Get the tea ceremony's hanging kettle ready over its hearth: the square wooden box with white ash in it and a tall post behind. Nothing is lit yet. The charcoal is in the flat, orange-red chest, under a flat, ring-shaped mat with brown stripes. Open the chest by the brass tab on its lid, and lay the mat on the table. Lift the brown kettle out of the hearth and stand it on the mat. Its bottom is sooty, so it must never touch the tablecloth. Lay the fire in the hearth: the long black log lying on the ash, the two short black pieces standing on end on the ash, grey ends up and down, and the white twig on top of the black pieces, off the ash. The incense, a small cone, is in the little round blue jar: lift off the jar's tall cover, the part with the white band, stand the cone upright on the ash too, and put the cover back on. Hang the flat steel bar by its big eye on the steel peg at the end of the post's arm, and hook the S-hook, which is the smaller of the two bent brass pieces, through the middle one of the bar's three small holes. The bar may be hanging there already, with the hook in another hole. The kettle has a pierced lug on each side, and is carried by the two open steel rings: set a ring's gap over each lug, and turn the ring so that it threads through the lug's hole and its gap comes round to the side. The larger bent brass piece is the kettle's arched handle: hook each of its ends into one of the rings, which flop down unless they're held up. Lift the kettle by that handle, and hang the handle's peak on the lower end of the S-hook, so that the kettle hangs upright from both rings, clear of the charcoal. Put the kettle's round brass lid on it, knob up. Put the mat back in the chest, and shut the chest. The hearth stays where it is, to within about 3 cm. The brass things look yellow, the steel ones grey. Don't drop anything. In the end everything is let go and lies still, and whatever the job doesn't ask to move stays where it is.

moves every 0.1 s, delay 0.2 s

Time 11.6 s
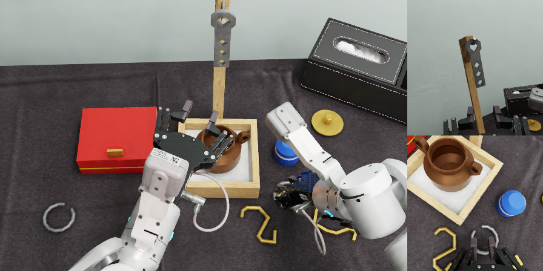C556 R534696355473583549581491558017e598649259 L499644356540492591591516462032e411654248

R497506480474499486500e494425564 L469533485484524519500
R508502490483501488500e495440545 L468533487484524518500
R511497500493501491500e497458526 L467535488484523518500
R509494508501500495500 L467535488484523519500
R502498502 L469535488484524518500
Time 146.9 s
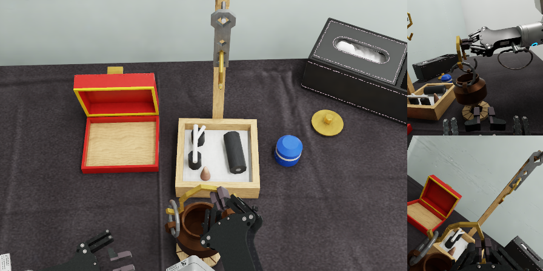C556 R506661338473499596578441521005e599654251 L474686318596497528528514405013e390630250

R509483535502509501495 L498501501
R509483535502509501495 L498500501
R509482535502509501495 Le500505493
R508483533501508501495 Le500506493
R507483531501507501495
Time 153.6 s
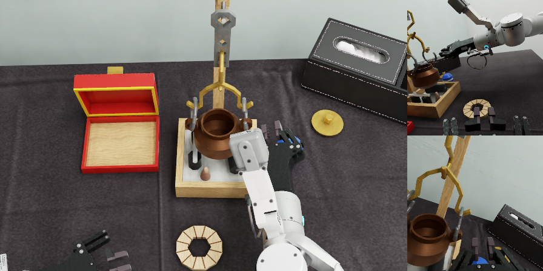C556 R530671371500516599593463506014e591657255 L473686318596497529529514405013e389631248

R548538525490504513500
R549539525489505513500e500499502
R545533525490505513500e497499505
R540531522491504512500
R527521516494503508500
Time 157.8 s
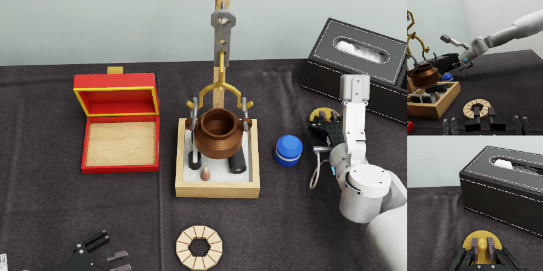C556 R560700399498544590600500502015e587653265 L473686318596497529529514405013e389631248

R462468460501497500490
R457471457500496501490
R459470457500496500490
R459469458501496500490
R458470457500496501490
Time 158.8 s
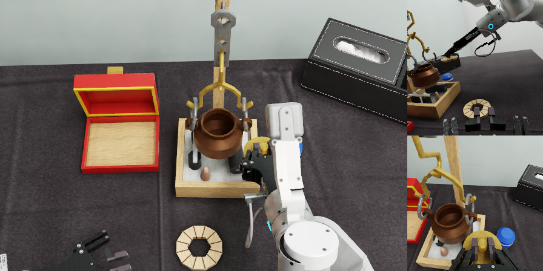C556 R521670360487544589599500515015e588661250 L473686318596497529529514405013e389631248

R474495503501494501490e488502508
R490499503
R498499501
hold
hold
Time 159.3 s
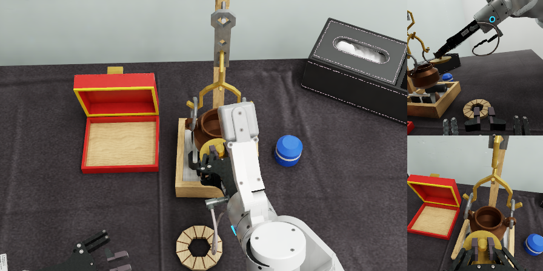C556 R506668358476544587596501526015e581662254 L473686318596497529529514405013e389631248

R501499507500503500490
R501499513500506500490
R501500520500509500490
R501500524500511500490
R501500525500509500490
R500500524500507501490
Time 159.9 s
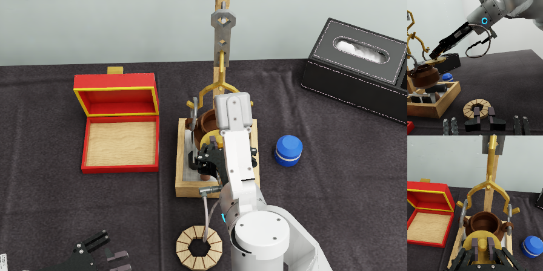C556 R507668363485544589599500517015e576662257 L473686318596497529529514405013e389631248

R502500523500506500490
R502500521500505500490
R502499517500503500490
R502500513500502500490
R501499507
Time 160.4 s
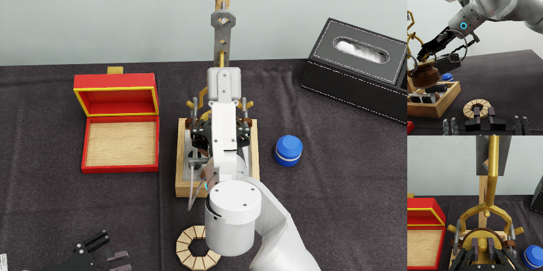C556 R506669374494544589600500506015e566661263 L473686318596497529529514405013e389631248

R501499503
hold
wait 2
R501502501
R501504501
R501505501
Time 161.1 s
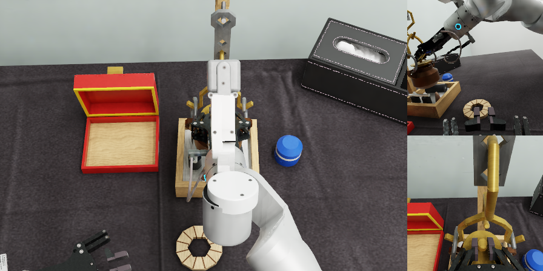C556 R507669376495544590600501505015e565660264 L473686318596497529529514405013e389631248

R501507500
R501507499
R501507499
R501505499e506497504
R501503499e506497504
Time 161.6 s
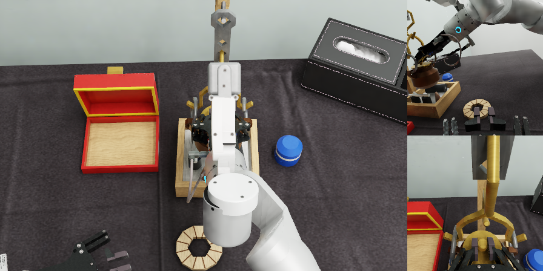C556 R507670377495544590600501505015e565660264 L473686318596497529529514405013e389631248

R502500500
hold
hold
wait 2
R501501500500500500514 L500500500500500500519
R500501500500500500505 L500500500500500500519
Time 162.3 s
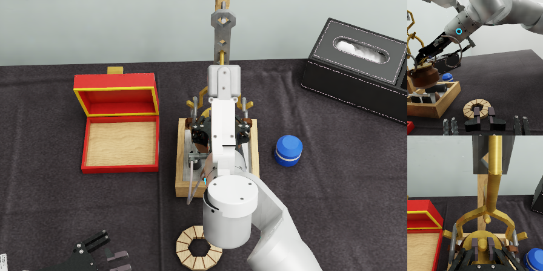C556 R507671377495544590600501505015e567659265 L473686318596497529529514405013e389631248

L500500500500500500512
hold
hold
hold
hold
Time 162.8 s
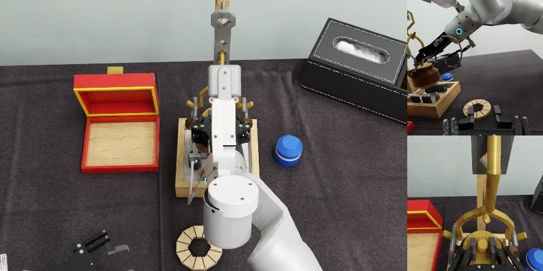C556 R507671377495544590600501505020e567660264 L473686318596497529529514405031e389630248

R500501494 L505503501499501505500
R500500488 L509506503497503510500
R501500475 L517508507495505520500
R502500465 L524512509493507529500
R515498466 L529508511493508532500
R530495471 L531508511493508533500
R546493489 L531506510494509530500
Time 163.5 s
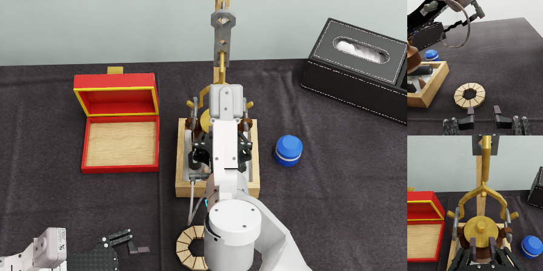C556 R508670366495544590600501505020e571662259 L481694320592534519516510402031e389625252

R552493503e531497485 L531506509494509528500
R543494508e522496491 L523504508496506520500
R528497505 L516500506498504512500
R512499502 L504502504499501506500e509503509
R505500500 L502500502e503504501
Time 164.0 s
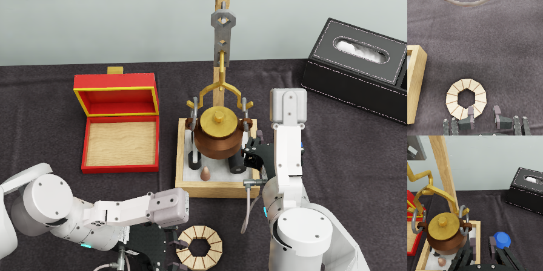C556 R527667364495544590600501505020e583662252 L494699324567574501501500400031e397623269

hold
hold
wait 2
L503504501
L507509500
L513515499
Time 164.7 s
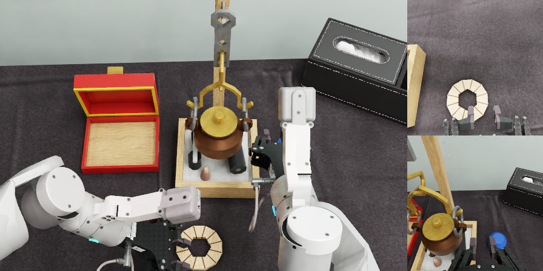C556 R529667364495544590600501505020e585662251 L494699324564577501501500400031e399624271

L516519498
L513515498
L508510499
L503505500
L501502500
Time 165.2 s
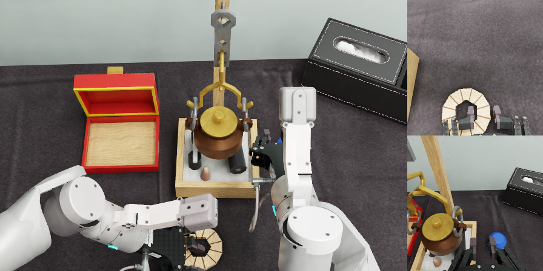C556 R529667364495544590600501505020e585662251 L500706324564577501501500400031e403628273

hold
hold
L500501500500500500469
L500501500500500500468
L500500500500500500480
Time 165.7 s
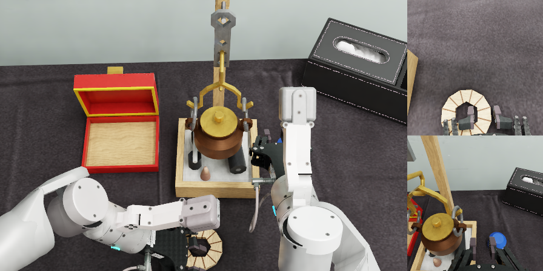C556 R529667364495544590600501505020e585662251 L501707324564577501501500400026e404628274

L500500500500500500480
L500500500500500500480
L500493500
L499486500
L484478516500489500490
L469473532500478500490
L458476544501473500490
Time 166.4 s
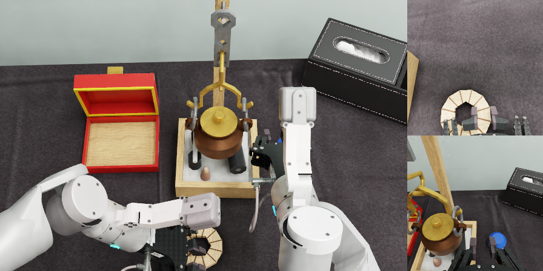C556 R529667364495544590600501505020e585662251 L500703325564577502504499400020e403627273

L458480547501471500490
L461490553500472500490
L467496557500474500490
L471503562500476500490
L477506562500478500490
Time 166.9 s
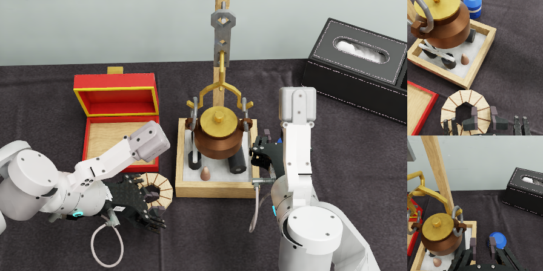C556 R529667364495544590600501505020e585662251 L480694348556577532550499413020e397625268

L479509558500480500490
L482508554501482500490e528515517
L489515535500488500490e523514511
L497524515500494499490
L499522503
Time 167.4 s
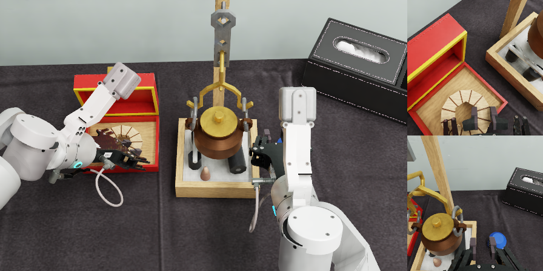C556 R529667364495544590600501505020e585662251 L468698377541577550577500436020e406630274

L498515499
L499506500
L500502500
hold
hold
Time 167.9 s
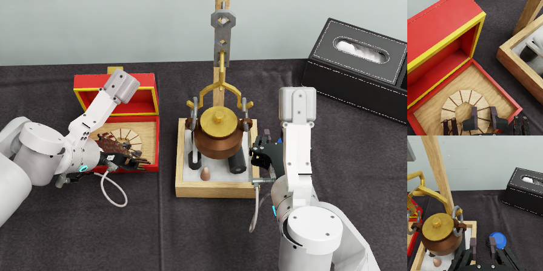C556 R529667364495544590600501505020e585662251 L467705379539576551579500439020e410634276

L501501500499500500514
L501501500499500500510
L500500499500501500508
hold
hold
hold
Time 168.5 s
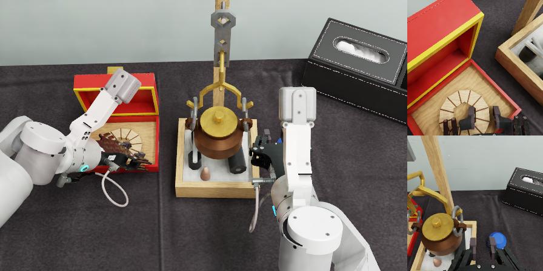C556 R529667364495544590600501505020e585662251 L467706379540577550579499439029e410633276

L497494498
L495489495
L491477492500497500500
L488467491501495500500
L490451499503485499500
L492440507503476498500
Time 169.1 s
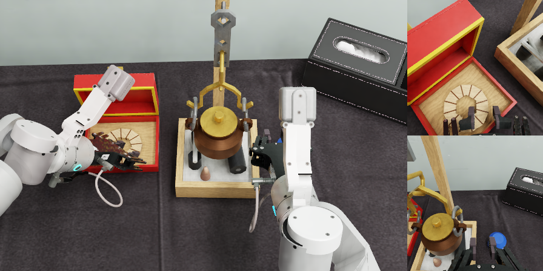C556 R529667364495544590600501505020e585662251 L465699376538577551580500441029e407633274

L499441523504473497500
L500448537505470498500
L504465545504473497500
L505477549503478497500
L502487537502484498500
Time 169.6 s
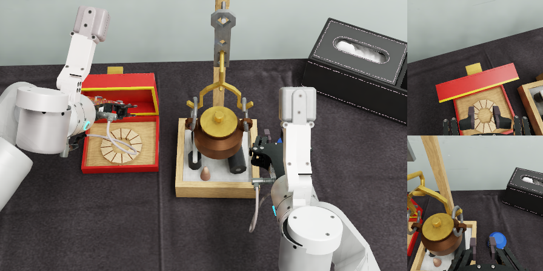C556 R529667364495544590600501505020e585662251 L459674387510573568599502483029e413637275

L503490524501490498500
L500496511500495499500
L500497504
Le497496501
Le497497501
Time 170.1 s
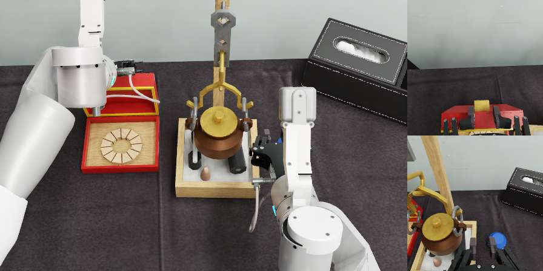C556 R529667364495544590600501505020e585662251 L460669400497571570600499504029e427635285

L498499501
hold
hold
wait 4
L500505505500500500515
L499510509500500500515
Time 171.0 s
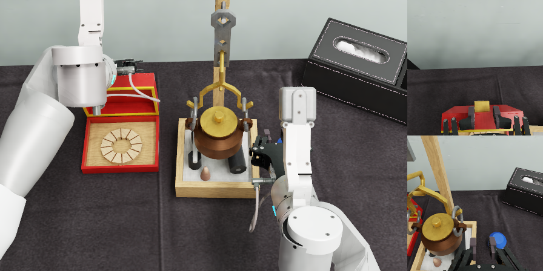C556 R529667364495544590600501505020e585662251 L460668400497571571600499505029e427634285

L499513505500500500510
L499514501
L500512486498501500500
L500510473
L500510468498500500500
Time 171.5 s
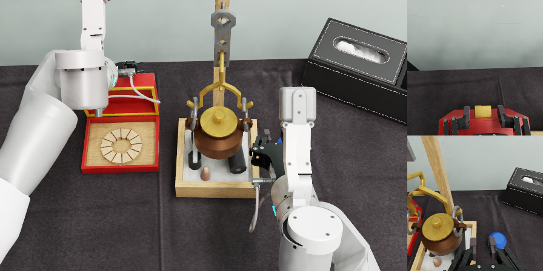C556 R529667364495544590600501505020e585662251 L459672402497571571600499504044e427635285

L501513467
L501516468497501500500
L501518470497501500500
L500520473497500500500
L500523474
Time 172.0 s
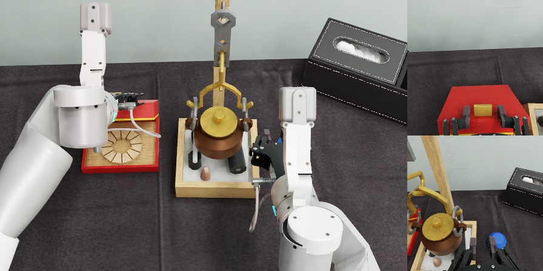C556 R529667364495544590600501505020e585662251 L460678387497573568600500504044e422643276

L499526477498500499500
L499528479497500500500
L500525484
L500522488
L500516492498500500500
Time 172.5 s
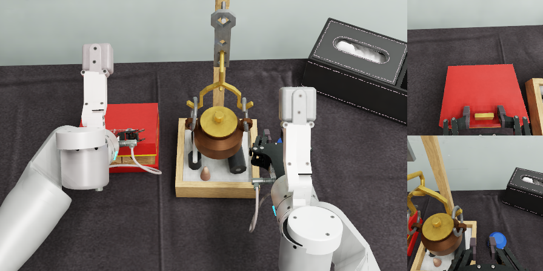C556 R529667364495544590600501505020e585662251 L460689377497575566600500505044e419648269

L500512494
L500502495
L501495493
L500483485505501500500
L499476477510500500500
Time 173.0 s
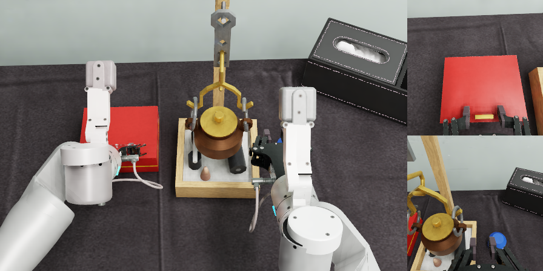C556 R529667364495544590600501505020e585662251 L461694373497577564600500505044e417650266

L500479470513500500500
L502482468515501499500
L501490474511501500500
L502497481506501500500
L501499491
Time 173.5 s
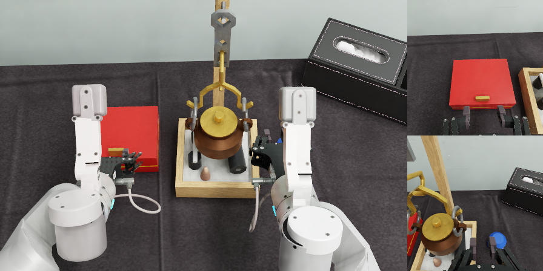C556 R529667364495544590600501505020e585662251 L461682362496562579600500505044e410652254

L500501496
hold
hold
hold
hold
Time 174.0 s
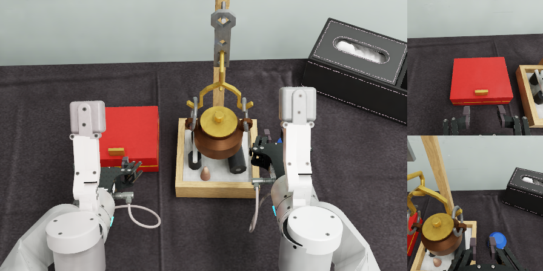C556 R529667364495544590600501505020e585662251 L461682359497558581600500504044e408652251

hold
hold
hold
hold
hold
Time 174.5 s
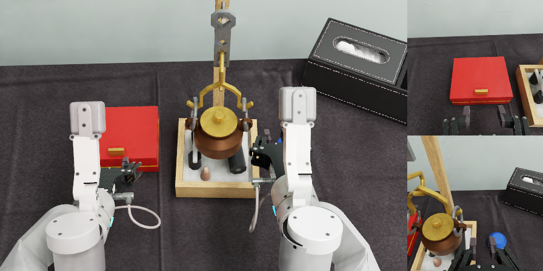C556 R529667364495544590600501505020e585662251 L461682359497559581600499504044e407652250

hold
hold
hold
hold
hold
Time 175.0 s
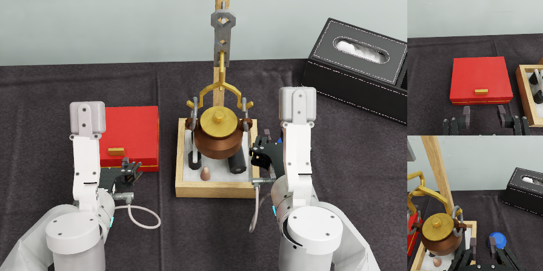C556 R529667364495544590600501505020e585662251 L461682359497559581600499504044e407652250

done
